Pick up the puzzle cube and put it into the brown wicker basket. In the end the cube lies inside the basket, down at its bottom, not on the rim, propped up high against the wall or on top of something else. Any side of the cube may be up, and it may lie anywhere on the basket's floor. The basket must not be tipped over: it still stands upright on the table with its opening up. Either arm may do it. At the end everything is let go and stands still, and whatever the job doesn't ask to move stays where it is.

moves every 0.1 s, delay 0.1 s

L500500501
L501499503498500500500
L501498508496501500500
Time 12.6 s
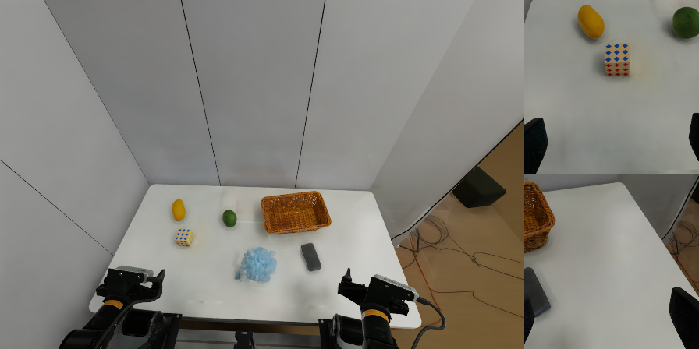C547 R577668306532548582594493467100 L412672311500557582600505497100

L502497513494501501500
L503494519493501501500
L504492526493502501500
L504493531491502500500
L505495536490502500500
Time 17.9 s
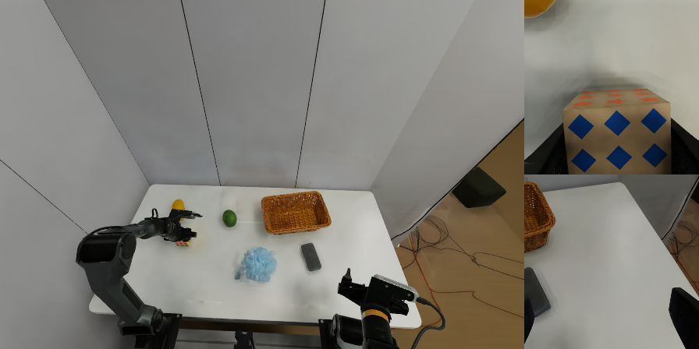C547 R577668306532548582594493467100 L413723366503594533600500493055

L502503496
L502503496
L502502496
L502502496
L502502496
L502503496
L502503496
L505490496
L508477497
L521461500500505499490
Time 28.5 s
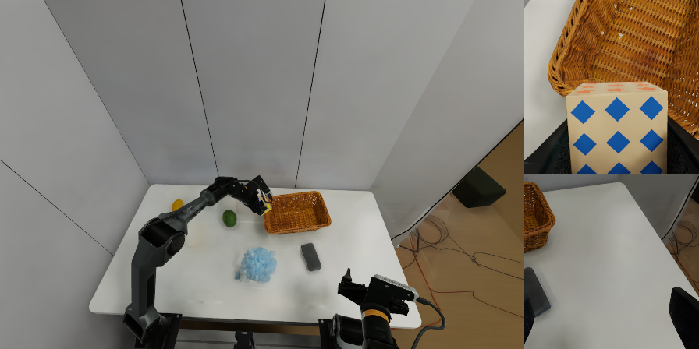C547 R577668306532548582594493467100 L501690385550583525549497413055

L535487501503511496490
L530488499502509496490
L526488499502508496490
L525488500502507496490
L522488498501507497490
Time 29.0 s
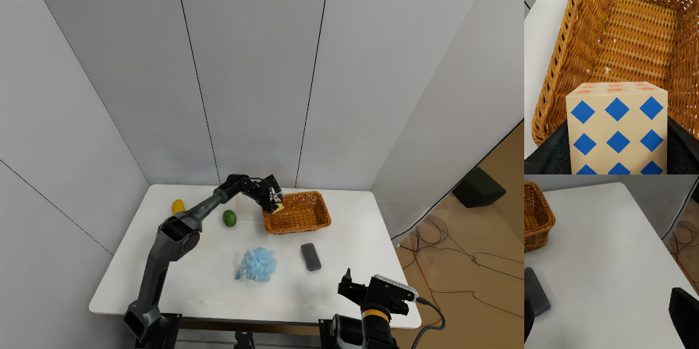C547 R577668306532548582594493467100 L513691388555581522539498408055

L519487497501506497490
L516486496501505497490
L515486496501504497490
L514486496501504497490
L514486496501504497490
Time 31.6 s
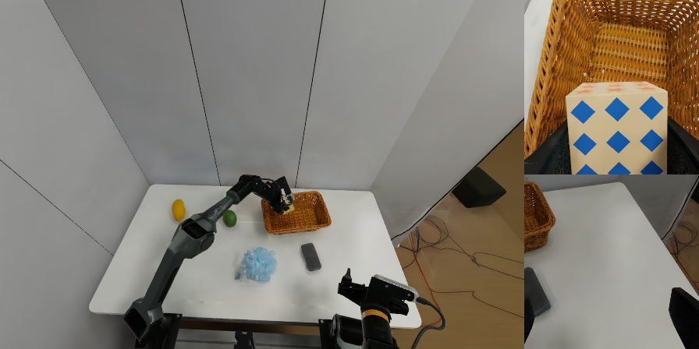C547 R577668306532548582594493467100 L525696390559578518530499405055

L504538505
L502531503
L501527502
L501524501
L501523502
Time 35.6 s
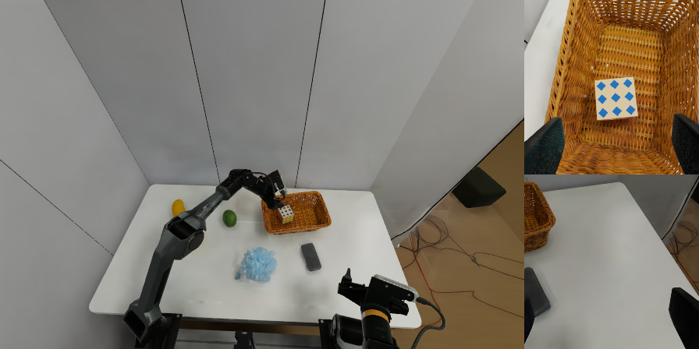C547 R577668306532548582594493467100 L517685389560577519530500405075

L493507498498500502500
L494505499
L496503500
L498498502
L499497502
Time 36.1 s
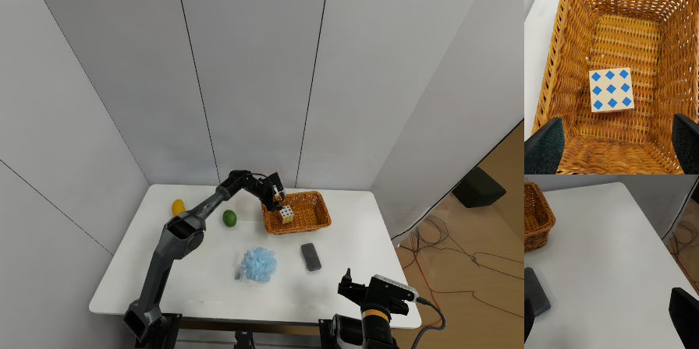C547 R577668306532548582594493467100 L516687387559579517530498405075

L500497501
L500497501
L500497500
L500498500
hold
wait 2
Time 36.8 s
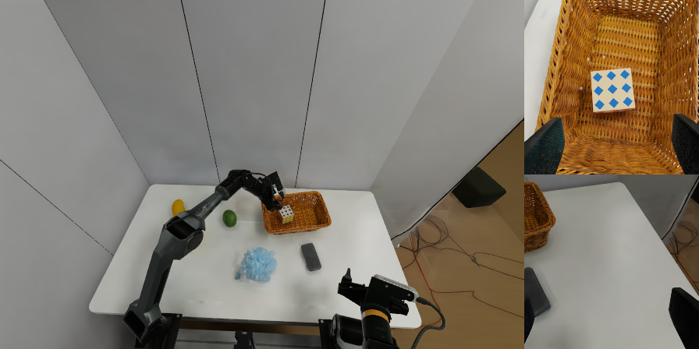C547 R577668306532548582594493467100 L516686387559579517530498405075

hold
hold
hold
hold
hold
hold
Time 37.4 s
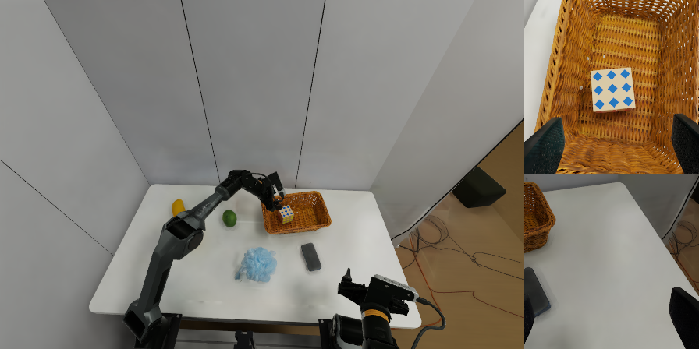C547 R577668306532548582594493467100 L516687388559579517530498405075

hold
hold
hold
hold
hold
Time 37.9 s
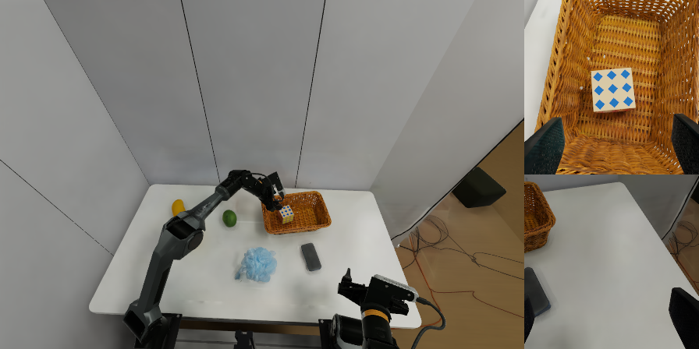C547 R577668306532548582594493467100 L516687388559579517530498405075

hold
hold
hold
hold
hold
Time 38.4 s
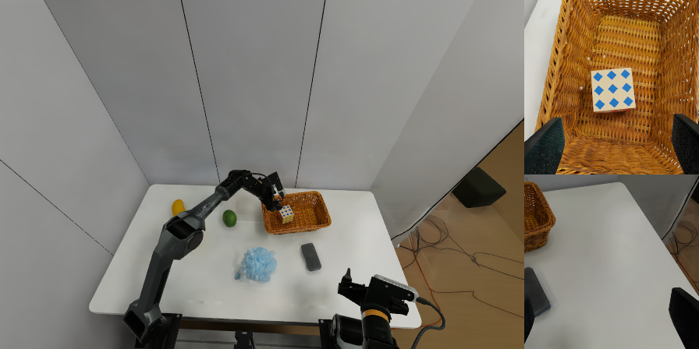C547 R577668306532548582594493467100 L516687388559579517530498405075

done
